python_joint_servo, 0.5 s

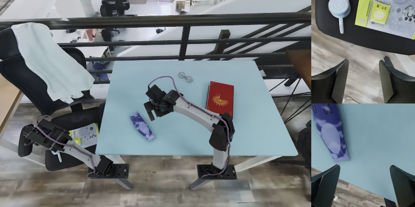R joints 51 108 101 -58 10 22, 276 23 164, 40 22 -89, 47 -88 -1, 87. L joints 68 122 71 -17 14 33, 176 687 -50, 36 25 -90, 54 -84 -2, 53. Camera -181 30 974, 55 1 -84, 1 -100 -1
right.servo_j([0.899, 1.881, 1.761, -1.016, 0.177, 0.377])
right.gripper.move(0.087)
left.servo_j([1.190, 2.130, 1.244, -0.296, 0.243, 0.581])
left.gripper.move(0.053)

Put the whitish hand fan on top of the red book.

right.servo_j([0.972, 2.079, 1.961, -0.994, 0.212, 0.388])
left.servo_j([1.269, 2.459, 1.499, -0.227, 0.341, 0.668])
left.gripper.move(0.052)
